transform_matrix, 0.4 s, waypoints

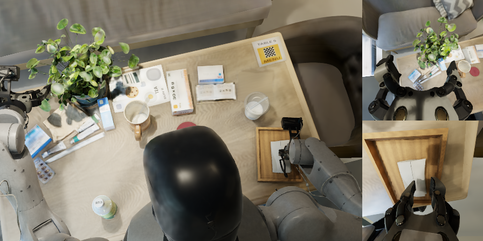R 237 -425 32, 22 -6 -97, -27 -96 0, 36. L 559 359 381, 80 -18 -57, -24 -97 -3, 121. Camera -34 44 1607, 29 -7 -95, -24 -97 0
right matrix: 0.938 -0.270 0.219 0.237 -0.263 -0.963 -0.062 -0.425 0.228 0.001 -0.974 0.032; gripper: 0.036
left matrix: 0.551 -0.245 0.798 0.559 -0.163 -0.969 -0.185 0.359 0.818 -0.028 -0.574 0.381; gripper: 0.121

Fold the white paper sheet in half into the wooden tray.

right matrix: 0.938 -0.270 0.219 0.237 -0.263 -0.963 -0.061 -0.425 0.227 -0.001 -0.974 0.069
